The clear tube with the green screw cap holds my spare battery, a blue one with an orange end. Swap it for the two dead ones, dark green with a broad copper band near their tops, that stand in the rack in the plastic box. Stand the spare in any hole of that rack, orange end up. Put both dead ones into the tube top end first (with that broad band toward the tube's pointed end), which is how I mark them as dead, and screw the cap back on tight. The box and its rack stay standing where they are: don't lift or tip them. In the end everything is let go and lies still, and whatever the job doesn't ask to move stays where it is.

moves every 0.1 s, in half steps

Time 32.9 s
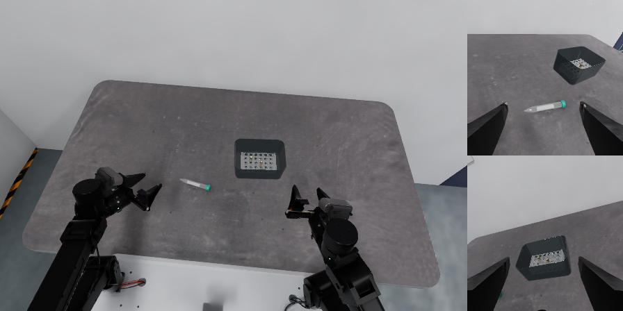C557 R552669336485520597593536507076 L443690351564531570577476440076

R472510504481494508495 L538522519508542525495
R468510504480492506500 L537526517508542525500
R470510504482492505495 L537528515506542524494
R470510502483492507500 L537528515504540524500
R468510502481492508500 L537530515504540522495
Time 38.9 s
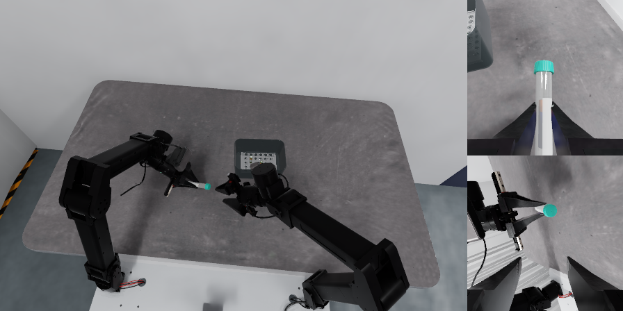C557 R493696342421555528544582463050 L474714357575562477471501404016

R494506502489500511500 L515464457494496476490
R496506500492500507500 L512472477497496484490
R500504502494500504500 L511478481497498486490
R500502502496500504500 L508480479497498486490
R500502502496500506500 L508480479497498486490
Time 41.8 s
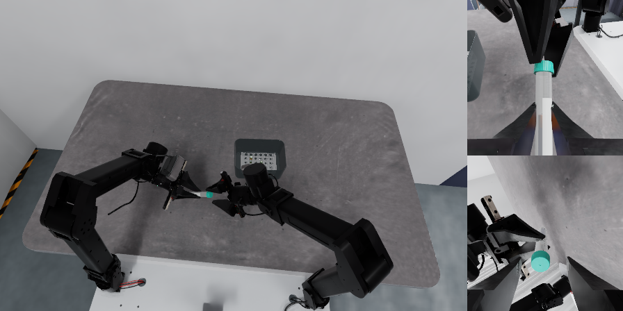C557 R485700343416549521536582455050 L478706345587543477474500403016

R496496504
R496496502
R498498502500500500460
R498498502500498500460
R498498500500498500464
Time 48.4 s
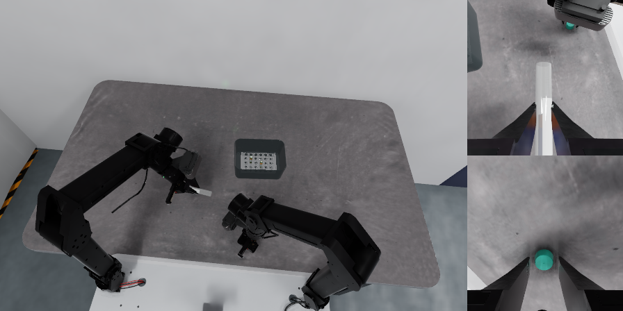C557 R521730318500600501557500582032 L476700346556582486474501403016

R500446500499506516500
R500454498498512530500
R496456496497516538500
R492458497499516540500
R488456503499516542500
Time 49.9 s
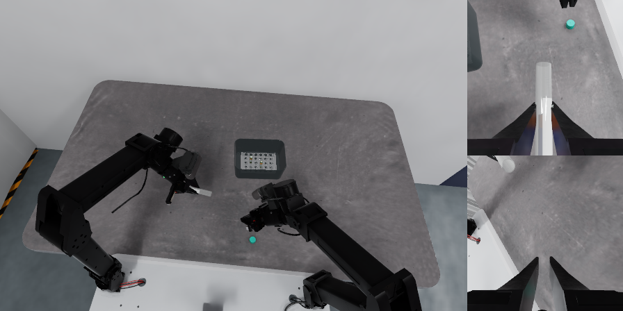C557 R510707328426565517562557555012 L476700346556582486474501403016

R463468539504518546500
R465468537503518544500
R467466539505518544500
R465466539506518546500
R465466537506518546500
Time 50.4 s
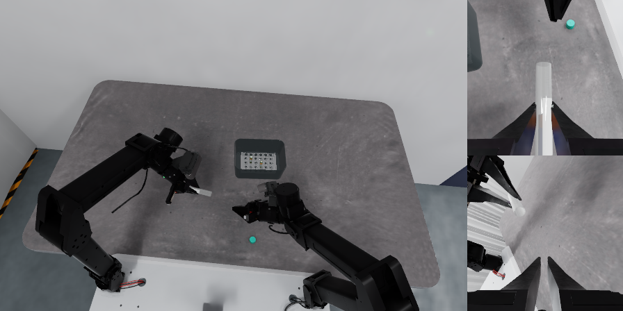C557 R504704334414542528550573546008 L476700346556582486474501403016

R462464533506518546500
R462464533508520546500
R462468529508522546500 L500496500502500504490
R462468525508522548500 L500494500503500510490
R461468521508520548500 L500486500506500522490
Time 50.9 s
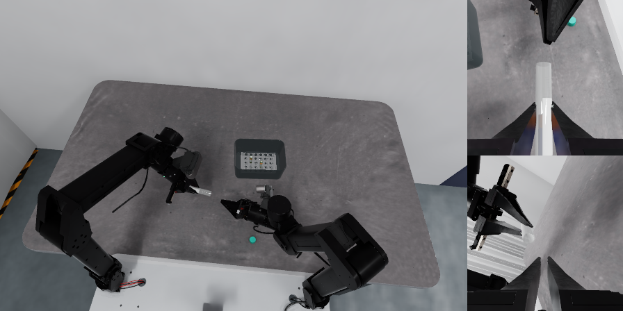C557 R493703340410512542529588538008 L475699346552584487474501403016

R461466519508520548500 L502480500508500531490
R479470512509514533500 L500478498509498539490
R496472506507508517500 L498480496509498541490
R502480504507504508500 L498480496509498543490
R500490500 L500480496509498543490
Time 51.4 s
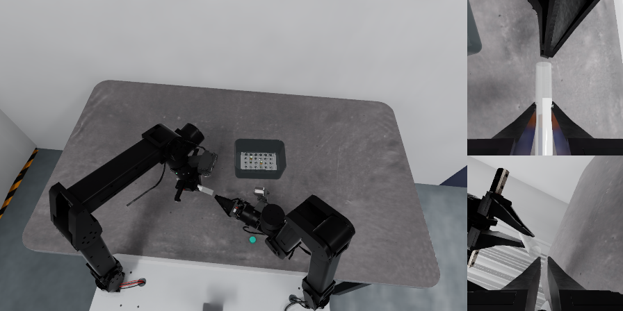C557 R490699342413496549517591538008 L477694346526597495473502404016

R500494500 L498486496507498534490
R502494500 L494492496506496522490
R502496500 L494496498503498510490
L498496500
L496506502497500486490
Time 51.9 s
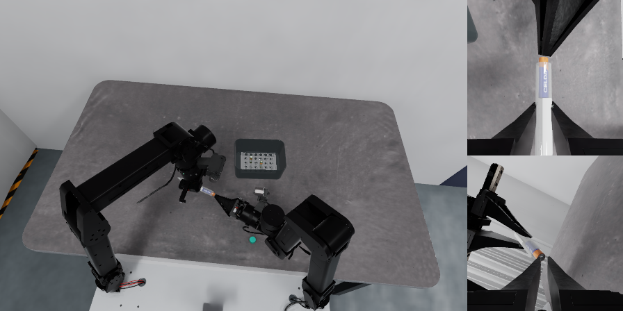C557 R490699342413494549516591539008 L477693346514599497474501403016

L494514502492500471490
L496516504489502459490
L504514502491504455490
L508514501493506456490
L510510501493506462490
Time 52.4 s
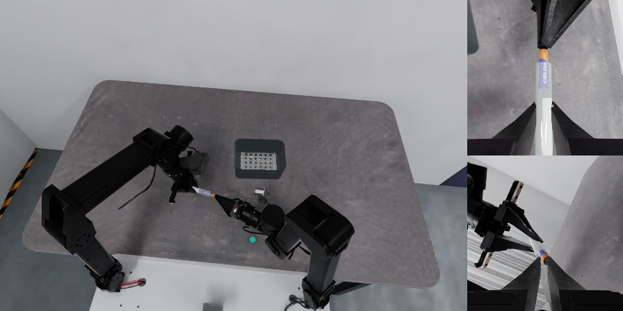C557 R490699342413494549516591539008 L475698346541591489476500403016

L510506501496504468490
R500500498500500500522 L510506499496504470490
R502500498500500500522 L508506499496504470490
R502500498500500500513 L508508499496504468490
L508502499498504478490
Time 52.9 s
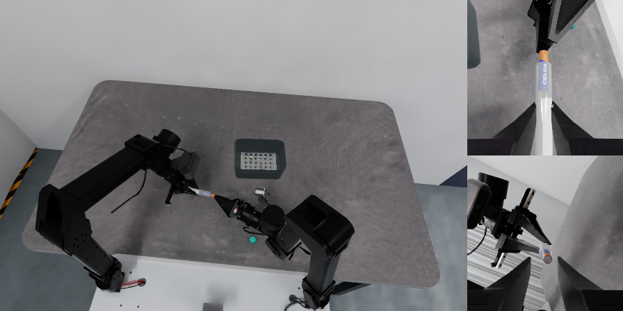C557 R490699342413495549517591539030 L475702346558580485475500403016

L508496499501504488490
L506492500502502494490
L504494496
L504494496
L504496498
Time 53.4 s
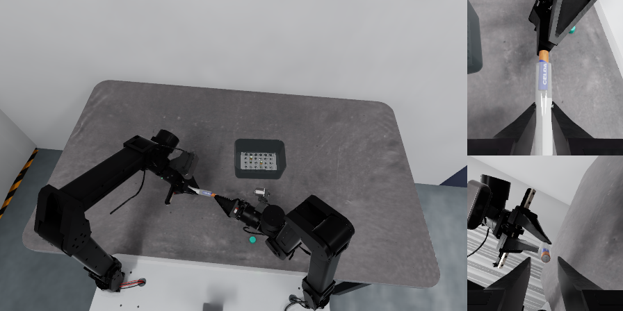C557 R490699342413495549517591539030 L476701346561578485475501403016

L504498498
hold
hold
hold
R494498506500500498500
R489498513500502496500
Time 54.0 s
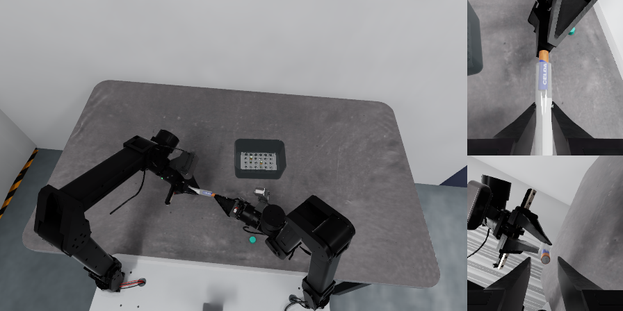C557 R490698343413494550517590540030 L476701346562577485475501403016

R485502511
R486506505
R490506501
R494504500
R496504500498498498470
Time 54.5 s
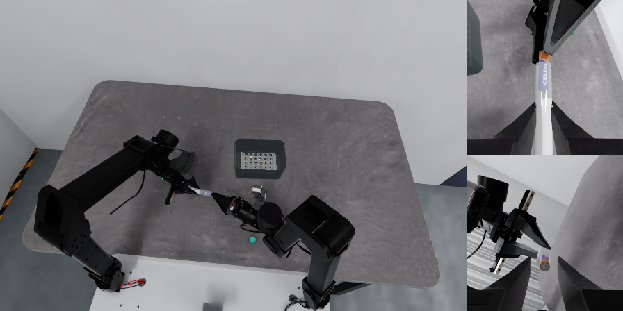C557 R488698344414496550518590539030 L476701346562577485475501403016

R498502500498498500470
R498502500498498500483
R498502500498500500491
R498502500498500500491
R498502500498500500491
R510500495
R521500492
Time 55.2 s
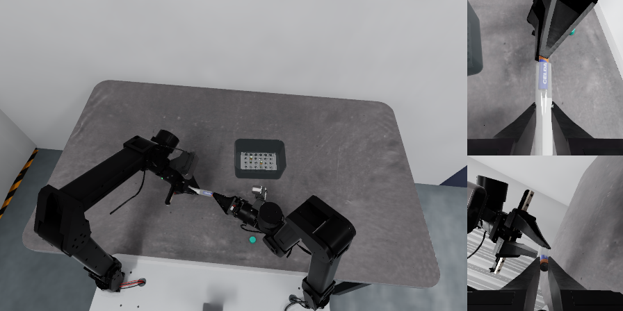C557 R489698344414496550518590539009 L476701346562577485475501403016

R543498487
R559496483
R547498508503494484491
R529500532504488468491
R517508541503484458491
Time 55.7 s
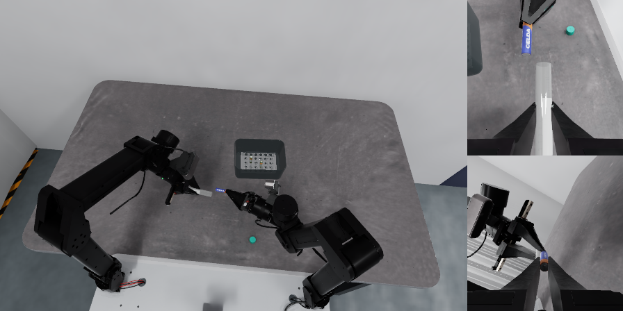C557 R499696347412504548527587541009 L476701346562577485474501403016

R515520539498484452491
R517520539498484452492 L500500502498502494490
R519516539500484454491 L502502500497502488490
R519516539500484454492 L502506500495500486490
R519514539500484454492 L502508500497500484490
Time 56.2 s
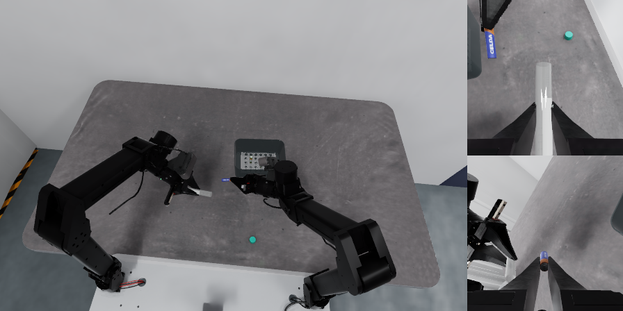C557 R502698358414535538550574545009 L476702346566573483474500403016

R521514539500484454492 L504506502497500484490
R523514538501484456492 L504506502497502484490
R525512540503484456492 L504506502497502484490
R525510542502484454492 L502508500497502484490
R525510542502486454492 L504506500497500484490
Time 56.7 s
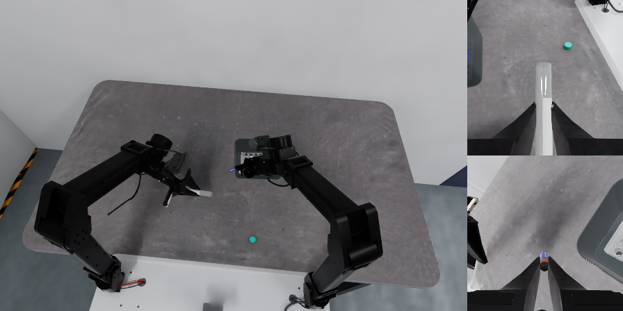C557 R507699369427562529566553553009 L477703346575563480474501403016

R525510540502486454492 L504506502497500484490
R527510540503486456492 L504506502497500484490
R525508540501484456492 L502508502497500484490
R523508540501484456492 L502508500497502484490
R523508538501484456492 L502506500497502484490
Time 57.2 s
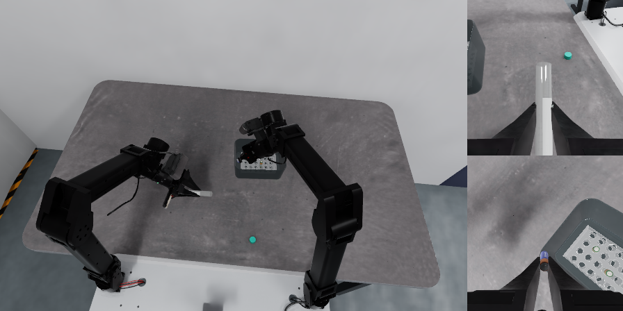C557 R512700380450583524574527561009 L477704346582553478474501403016

R525514536501484456492 L502506500497500484490
R525518536498486454492 L502506500497500484490
R520530525499486458492 L502508502497500486490
R513536511499488464492 L502506500497500488490
R508534505500490470492 L502506500497500490490
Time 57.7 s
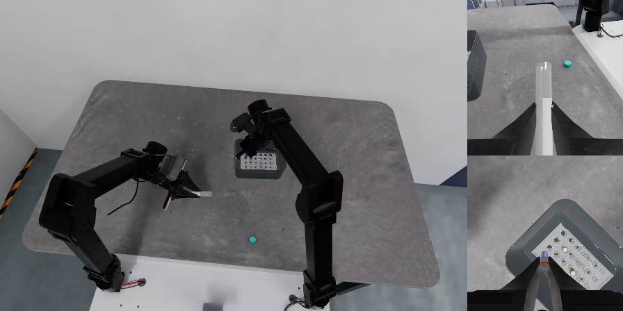C557 R516705387475595521572504569009 L478705346587543477474501403016

R504518504499494482492 L502504500
R502514502499498492492
R502516500
R500520500
R498516500
